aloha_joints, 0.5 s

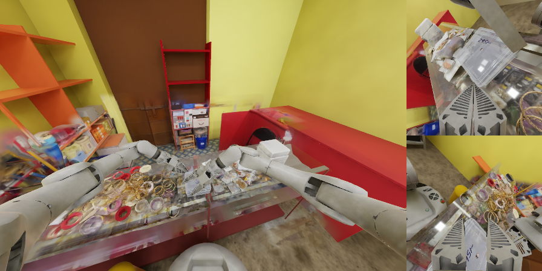R joints -11 -36 -60 -91 -12 20 58, 428 112 72, -9 70 -71, 58 61 54, 68. L joints 2 41 58 -48 5 -45 -58, 574 139 30, 11 -64 -76, -78 42 -46, 0. Base. Camera 50 26 671, 84 0 -54, -1 -100 0
[0.040, 0.717, 1.017, -0.844, 0.086, -0.778, -1.010, 0.00, -0.192, -0.629, -1.049, -1.590, -0.201, 0.349, 1.021, 0.57, 0.000, 0.000, 0.000]

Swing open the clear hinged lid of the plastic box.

[0.038, 0.713, 1.020, -0.840, 0.087, -0.783, -1.014, 0.00, -0.194, -0.637, -1.036, -1.614, -0.188, 0.303, 1.027, 0.57, 0.000, 0.000, 0.000]
